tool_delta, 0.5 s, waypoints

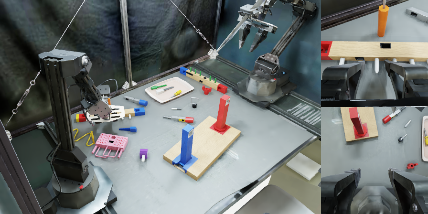R 336 453 989, -35 90 -27, -62 0 78, 40. L -231 739 901, -13 70 70, 98 0 19, 33. Camera 755, 0 60 80, 100 0 0

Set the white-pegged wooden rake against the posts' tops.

R500500500500500500499 L495501499498499501467
